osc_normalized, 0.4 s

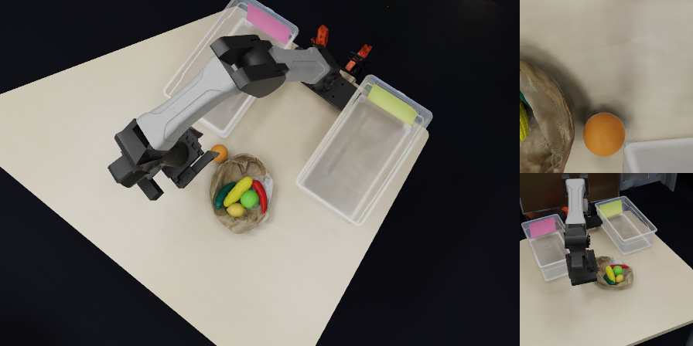R 310 -103 106, -24 16 -96, -21 -97 -11, 59. Camera 421 134 1092, -13 -10 -99, -61 79 0

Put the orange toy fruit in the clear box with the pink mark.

[-0.005, 0.023, -0.218, -0.007, -0.017, 0.006, -0.60]
